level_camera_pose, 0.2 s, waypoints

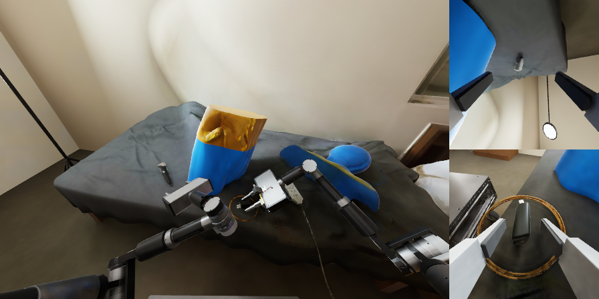R 97 565 392, -77 62 -13, -17 0 99, 44. L -189 498 415, -56 53 63, -75 1 -66, 82. Base. Camera 588, 0 58 81, 100 -1 0
R524641348423562487483500599044 L453624354444553563425501434082 B500500500

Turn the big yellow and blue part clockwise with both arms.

R524641348423563487483500599044 L453624354444553563425500434082
